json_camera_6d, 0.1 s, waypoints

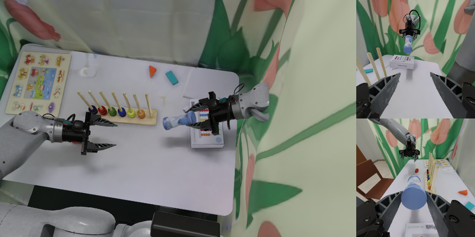R 36 0 908, -89 19 41, -2 -92 39, 43. L -214 58 922, 95 9 29, 4 90 -43, 66. Camera 1092, 0 -32 -95
{"right": {"position": [0.036, 0.000, 0.908], "rotation": [-0.451, -0.345, -0.823, -0.017, -0.919, 0.395], "gripper": 0.043}, "left": {"position": [-0.214, 0.058, 0.922], "rotation": [0.297, -0.420, -0.858, 0.041, 0.903, -0.428], "gripper": 0.066}}

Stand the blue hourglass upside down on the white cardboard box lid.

{"right": {"position": [0.039, -0.004, 0.910], "rotation": [-0.502, -0.321, -0.803, -0.020, -0.924, 0.382], "gripper": 0.000}, "left": {"position": [-0.223, 0.057, 0.928], "rotation": [0.366, -0.393, -0.844, 0.031, 0.911, -0.411], "gripper": 0.066}}
